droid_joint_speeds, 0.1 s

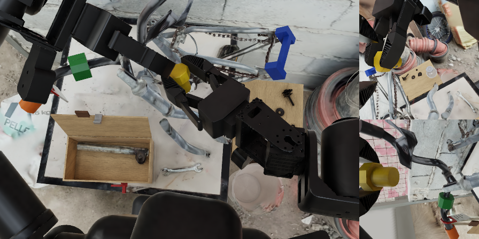R joints 41 -123 -85 -139 34 -15 38, 354 38 552, 62 71 -33, -72 68 10, 40. L joints -115 40 -73 -81 41 -68 -92, 351 66 583, -3 -65 -76, 52 64 -57, 61. Camera 155 13 1051, 22 2 -98, 9 -100 0

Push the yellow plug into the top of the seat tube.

[0.00, 0.00, 0.00, 0.00, 0.00, 0.00, 0.00, 1.00, 0.03, -0.03, 0.00, -0.01, -0.15, 0.02, 0.13, 0.35]
